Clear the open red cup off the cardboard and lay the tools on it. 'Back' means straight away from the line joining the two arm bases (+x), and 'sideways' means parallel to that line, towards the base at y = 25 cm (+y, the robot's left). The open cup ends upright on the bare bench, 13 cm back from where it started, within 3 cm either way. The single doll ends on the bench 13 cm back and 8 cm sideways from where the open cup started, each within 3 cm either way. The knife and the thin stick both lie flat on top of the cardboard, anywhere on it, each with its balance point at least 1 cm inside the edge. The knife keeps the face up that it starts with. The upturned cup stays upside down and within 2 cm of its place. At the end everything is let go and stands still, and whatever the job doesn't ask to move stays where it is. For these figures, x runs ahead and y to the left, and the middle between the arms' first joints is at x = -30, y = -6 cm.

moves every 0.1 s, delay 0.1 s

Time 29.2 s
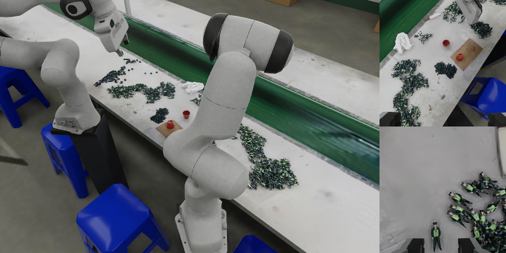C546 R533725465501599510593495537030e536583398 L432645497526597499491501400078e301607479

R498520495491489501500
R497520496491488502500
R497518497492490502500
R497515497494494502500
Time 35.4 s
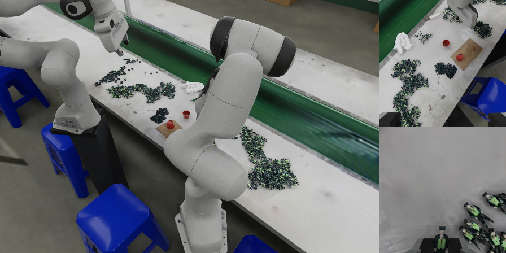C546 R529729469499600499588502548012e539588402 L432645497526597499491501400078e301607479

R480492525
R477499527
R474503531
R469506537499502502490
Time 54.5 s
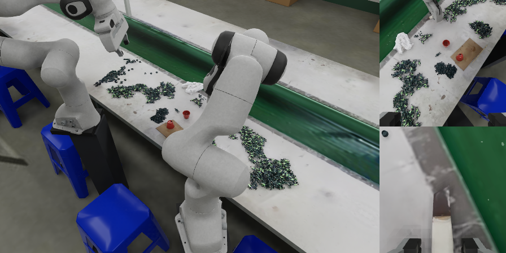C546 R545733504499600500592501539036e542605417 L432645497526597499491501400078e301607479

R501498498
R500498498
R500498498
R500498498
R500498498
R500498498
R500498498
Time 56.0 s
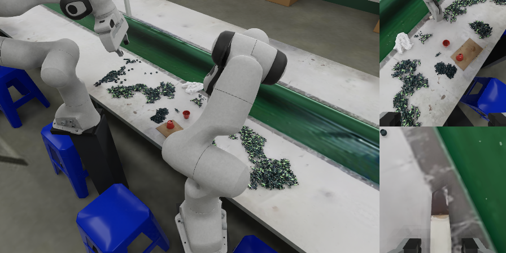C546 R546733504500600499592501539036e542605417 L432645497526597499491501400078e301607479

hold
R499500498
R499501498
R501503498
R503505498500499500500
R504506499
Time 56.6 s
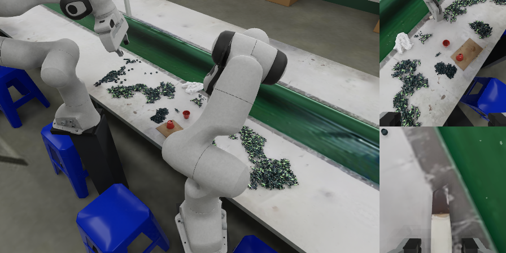C546 R546733504500600499592501539036e543605417 L432645497526597499491501400078e301607479

R503508500
R502511501
R501513501
R501514502
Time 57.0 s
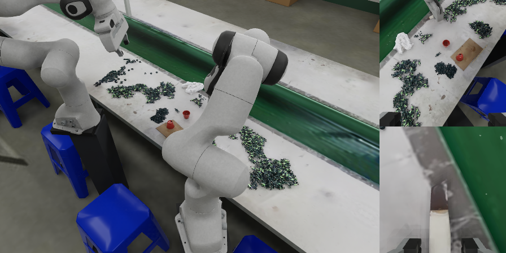C546 R546734503500600498592501539036e543605417 L432645497526597499491501400078e301607479

R502515503
R502515504
R502515505
R502515506
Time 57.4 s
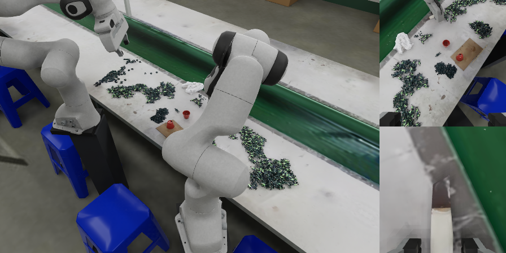C546 R546735502500600498592501539036e543605417 L432645497526597499491501400078e301607479

R502514506
R502514507
R502514507
R502515508
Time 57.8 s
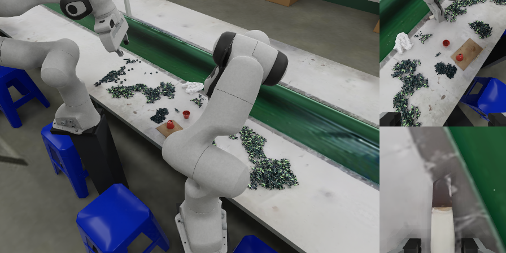C546 R546736502500600497592501540036e543606417 L432645497526597499491501400078e301607479

R502515508
R502515508
R500500500500500500500
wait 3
R500500500500500500473
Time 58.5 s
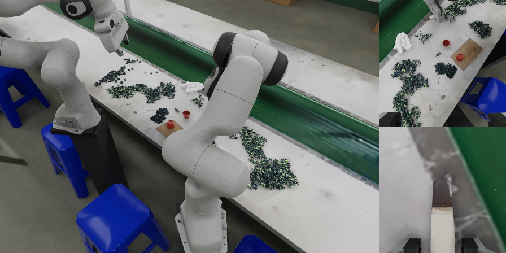C546 R546736502500600497592501540036e543606417 L432645497526597499491501400078e301607479

R500500500500500500473
R500500500500500500486
R500500500500500500489
R500500500500500500489
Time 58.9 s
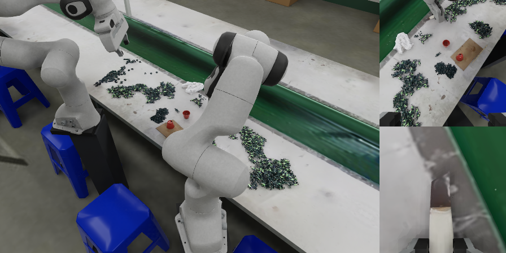C546 R546736502500600497592501540020e543605417 L432645497526597499491501400078e301607479

R500500500500500500489
R497477497
R493453494
R482452485
R471459475
R463473467
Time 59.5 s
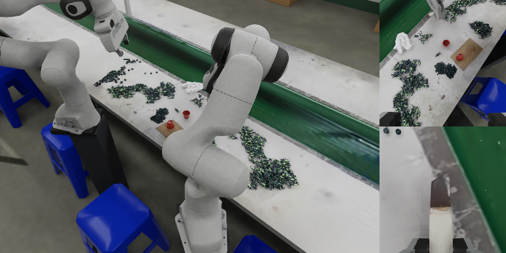C546 R543725500501600498591500541020e541599413 L432645497526597499491501400078e301607479

R469487470
R468495471500502502490
R467499473501502502490
R463500472501502502490
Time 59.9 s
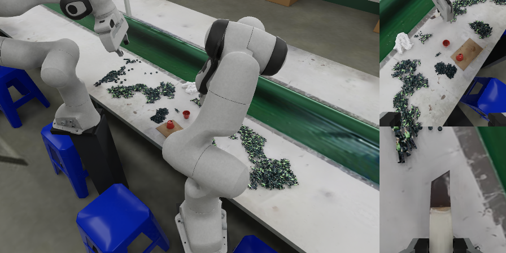C546 R535722492502600496591500541020e536591408 L432645497526597499491501400078e301607479

R468499477501502502490
R467497477
R466495476
R463495474
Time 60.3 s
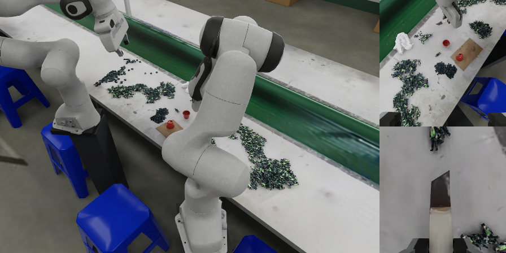C546 R525723483500600496592501540020e533588406 L432645497526597499491501400078e301607479

R469495478
R468495477
R467495477
R463496475
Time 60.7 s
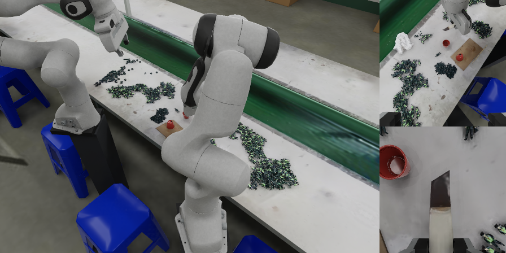C546 R516723475500600495592502540020e529585404 L432645497526597499491501400078e301607479

R469496479
R468495478
R467495478
R466495477
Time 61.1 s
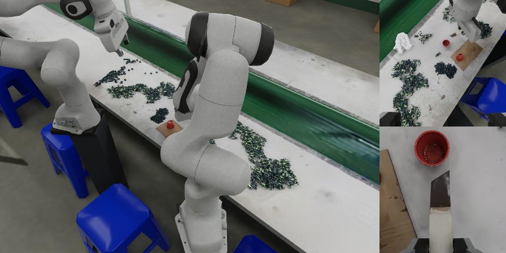C546 R506723467500600495592502539020e524582402 L432645497526597499491501400078e301607479

R469495480
R475502485
R481507490
R486511495e489505509
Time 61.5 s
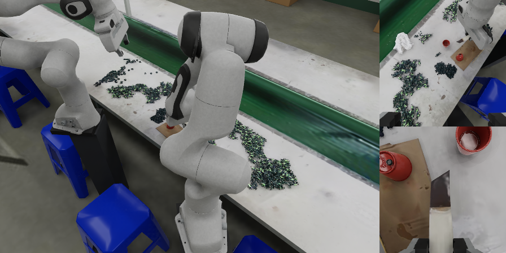C546 R498723460500600495592502539020e520580400 L432645497526597499491501400078e301607479

R490513498
R491513500
R490513501
R491513502
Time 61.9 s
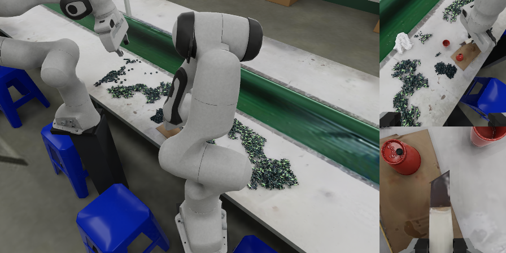C546 R495725457501600496592501539020e517580401 L432645497526597499491501400078e301607479

R491514502
R491515503
R491515503
R492513504
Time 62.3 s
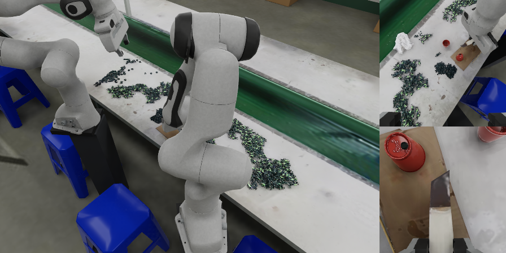C546 R494727455501600496592500539020e516581402 L432645497526597499491501400078e301607479

R493511505
R495510506
R496508507
R496508507
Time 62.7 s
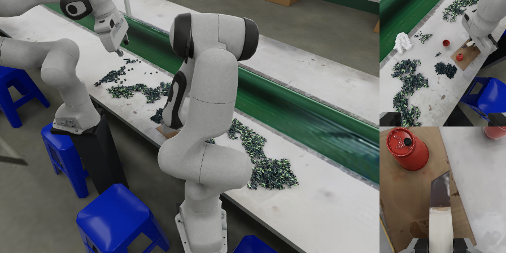C546 R493728455501600497592501539020e515582403 L432645497526597499491501400078e301607479

R497506507
R498504506
R499502505
R500500502
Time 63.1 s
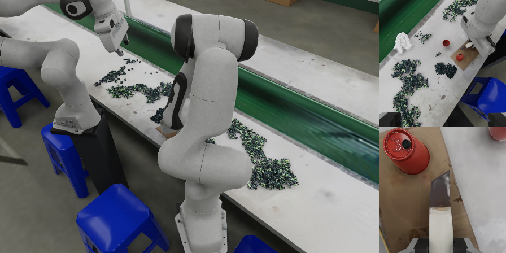C546 R492730456499600497592502539020e516583405 L432645497526597499491501400078e301607479

hold
R500498499
R500498499
R501498499
R501498499
R501498499
R501498499
R501498499
R501498499
R501498499
R501498499
R501498499
R501498499
R501498499
R501498499
R501498499
R501498498
R501499498
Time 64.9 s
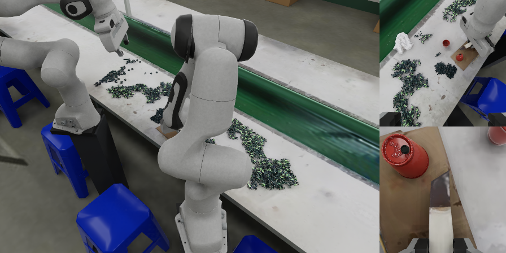C546 R492730457499600497592502539020e516584406 L432645497526597499491501400078e301607479

R501499498
hold
hold
hold
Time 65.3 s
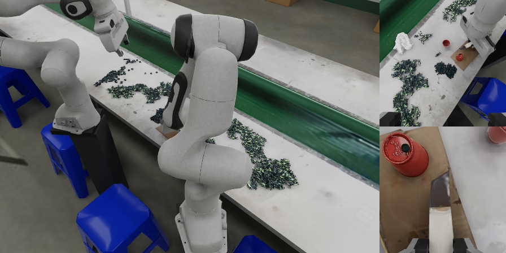C546 R492730457500600497592501539020e516583405 L432645497526597499491501400078e301607479

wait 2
R500504500501501500490
R500508501
R500511501
R498514502
R496515502502500501490
R495516503
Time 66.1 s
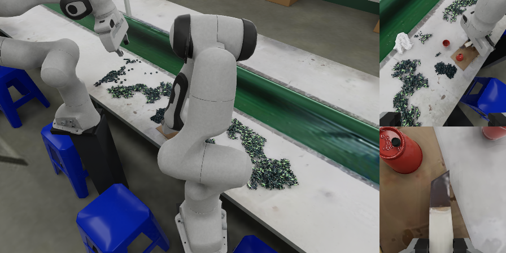C546 R494731456502600498592499538020e515583406 L432645497526597499491501400078e301607479

R495516502
R495516502501500502490
R495514503501500502518
R495513503501500502518
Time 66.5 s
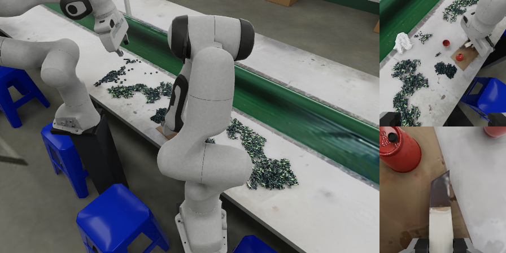C546 R494732456502600499593499538021e514584407 L432645497526597499491501400078e301607479

R495512504501500502515
R495511504
R495511503
R496511503
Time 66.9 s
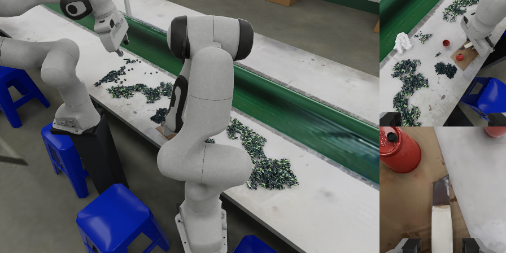C546 R493733456501600500593499538037e513585407 L432645497526597499491501400078e301607479

R497509504
R498505505
R499492504
R500480502
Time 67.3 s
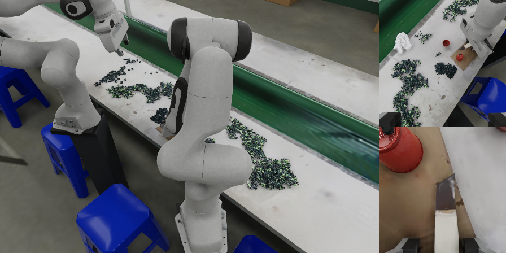C546 R492735457500600500593500538037e513587410 L432645497526597499491501400078e301607479

R499470491499496499500
R500462480498492498500
R501465465497488497500
R503471453496486496500
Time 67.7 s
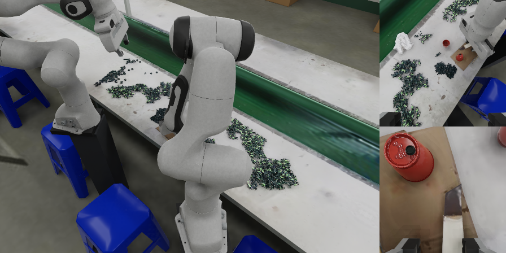C546 R490732457499600500591501542037e515585407 L432645497526597499491501400078e301607479

R503479444496486496500
R503485445496486496500
R504487455497488496500
R505494465498489496500
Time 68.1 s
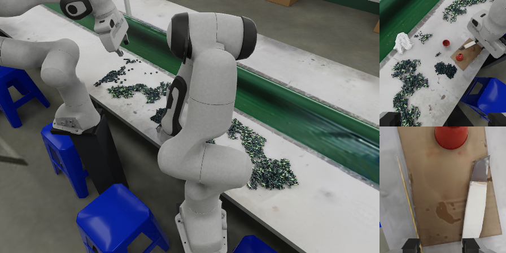C546 R488729445501600496585501552037e514580401 L432645497526597499491501400078e301607479

R504498473499490497500
R505501478499491497500
R504503481499493498500
R503503483499495498500
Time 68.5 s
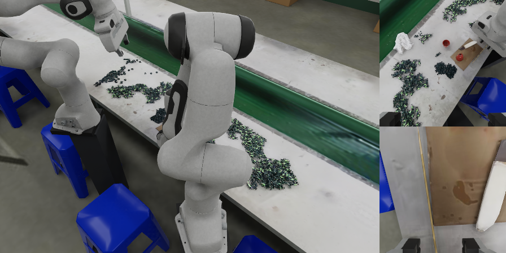C546 R489730439504600495580500561037e512579400 L432645497526597499491501400078e301607479

R502504487499495499477
R501506489498495499477
R501507491498495499491
R501509493498494499509
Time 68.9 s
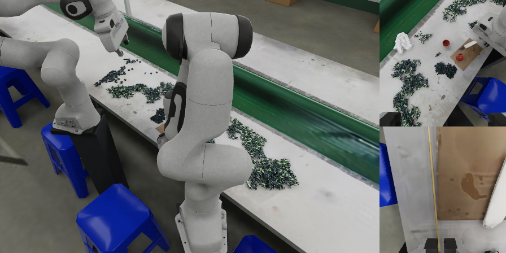C546 R489731436506600494576499565009e511580401 L432645497526597499491501400078e301607479

R501508496498495499500
R501505498499497499500
R501503499
hold
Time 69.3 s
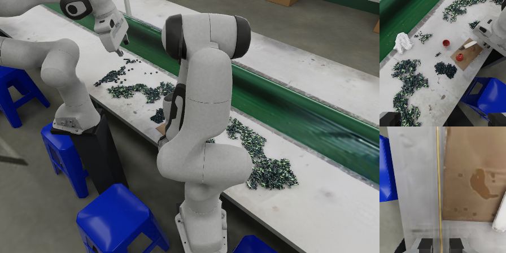C546 R489733435507600493573500568014e511581403 L432645497526597499491501400078e301607479

R501499498
R501498498
R501498498
R501498498
R501498498
R501498498
R501498498
R501498498
R501498498
R501498498
R501498498
R501498499
R501498500
R501498500
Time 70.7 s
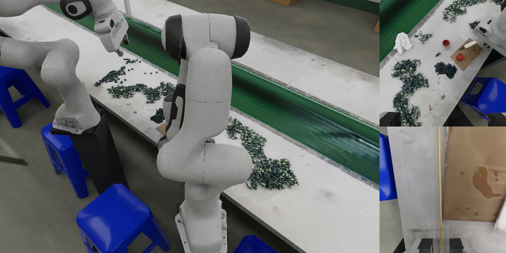C546 R489734435507599493573500569014e510582403 L432645497526597499491501400078e301607479

R501498500
R501498500
R500498500
hold
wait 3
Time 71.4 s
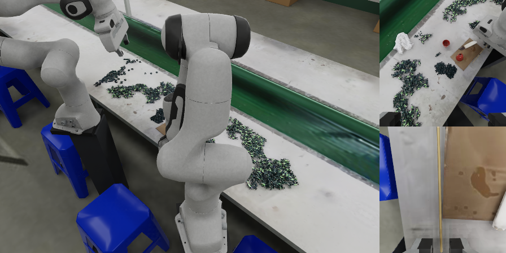C546 R489733435507599493573499569014e510581403 L432645497526597499491501400078e301607479

hold
R499502502
R497504504499499500500
R496506507
R496506507499498500500
R496509508
R496511507
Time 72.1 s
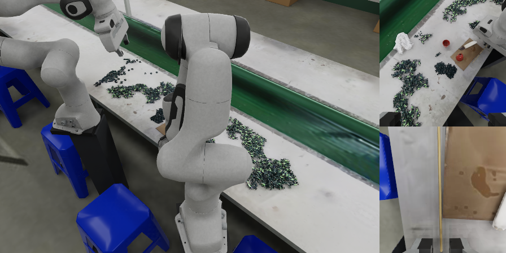C546 R489733435508599493572499569014e510581403 L432645497526597499491501400078e301607479

R497513506
R498514505
R498515505
R498516505
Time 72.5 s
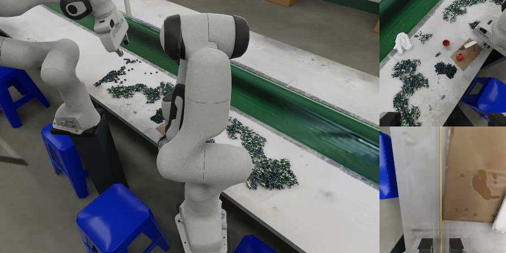C546 R489733435509599493571498570014e510581403 L432645497526597499491501400078e301607479

R497517506
R497517506
R496517506
R496517506
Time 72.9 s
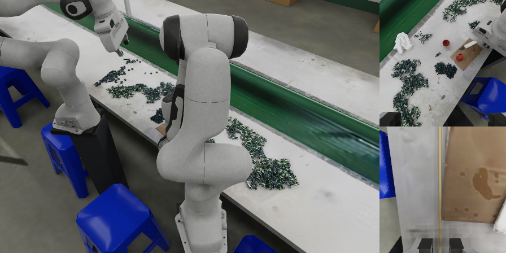C546 R489734435510599493571498570014e509582404 L432645497526597499491501400078e301607479

R496517506
R496518505
R496518505
R496518505499501503500
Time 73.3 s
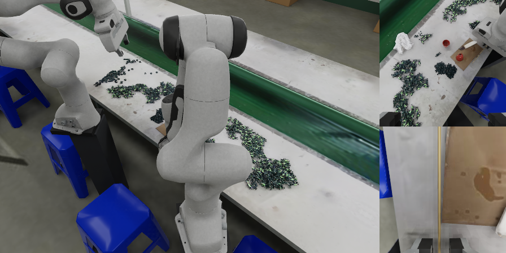C546 R489735435510599493571498570014e509583405 L432645497526597499491501400078e301607479

R496517505499501503500
R496517506
R500500500500500500500
hold
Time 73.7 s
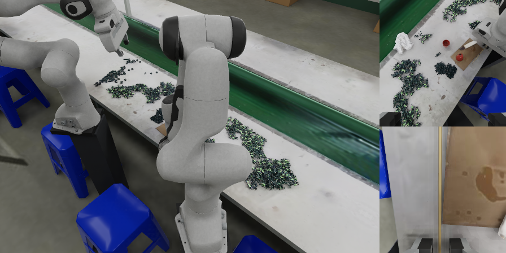C546 R489736435510599493571498571014e509583405 L432645497526597499491501400078e301607479

hold
hold
R500500500500500500485
R500500500500500500485
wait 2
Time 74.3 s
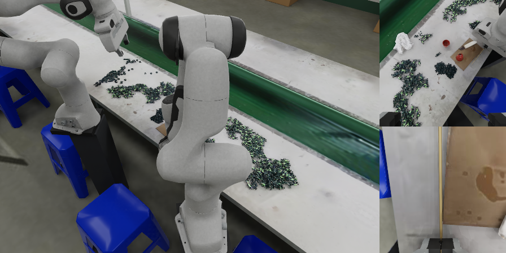C546 R489736435510599493571498571001e508583405 L432645497526597499491501400078e301607479

hold
R500496500
R500492500
R500489500
R500488500
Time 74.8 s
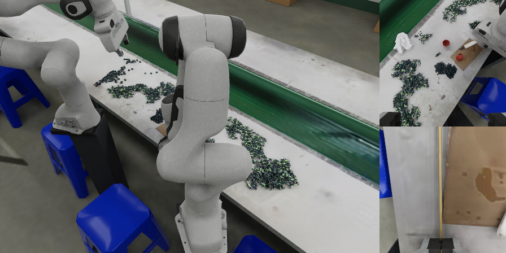C546 R489735435510599494570497571001e508582405 L432645497526597499491501400078e301607479

R501491499
R502494499
R502497499
hold
